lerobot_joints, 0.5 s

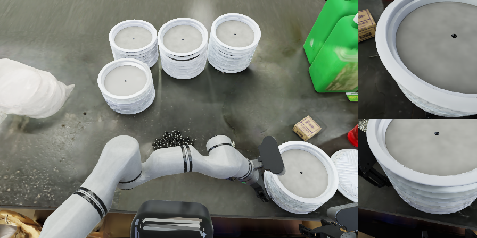R joints -31 98 -45 -127 -106 -102 148, 168 -399 30, 44 10 -89, 22 -98 0, 62. L joints -100 -122 126 49 106 55 -174, 283 -271 24, 7 -53 -84, -99 -13 0, 62. Camera 1 -7 836, 54 1 -84, 4 -100 1
{"right_j1.pos": -31.4, "right_j2.pos": 98.4, "right_j3.pos": -44.9, "right_j4.pos": -126.6, "right_j5.pos": -106.3, "right_j6.pos": -102.1, "right_j7.pos": 147.9, "right_grip.pos": 100, "left_j1.pos": -99.8, "left_j2.pos": -122.1, "left_j3.pos": 125.9, "left_j4.pos": 49.0, "left_j5.pos": 106.1, "left_j6.pos": 54.9, "left_j7.pos": -174.0, "left_grip.pos": 100}

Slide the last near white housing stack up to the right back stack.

{"right_j1.pos": -31.4, "right_j2.pos": 98.4, "right_j3.pos": -44.9, "right_j4.pos": -126.6, "right_j5.pos": -106.3, "right_j6.pos": -102.1, "right_j7.pos": 147.9, "right_grip.pos": 100, "left_j1.pos": -99.4, "left_j2.pos": -121.6, "left_j3.pos": 125.9, "left_j4.pos": 49.8, "left_j5.pos": 106.2, "left_j6.pos": 54.8, "left_j7.pos": -174.1, "left_grip.pos": 100}
